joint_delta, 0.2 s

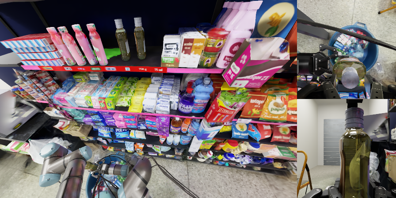R joints 151 -11 71 -240 -56 -180, 169 576 802, -7 100 -1, 100 7 0, 52. L joints 127 -111 133 -111 -90 33, 167 583 947, 0 0 -100, -8 100 0, 56. Camera 80 -16 1773, 69 16 -70, 15 -99 -8

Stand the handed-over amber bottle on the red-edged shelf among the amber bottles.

R500499500499500500460 L504484476539501504501
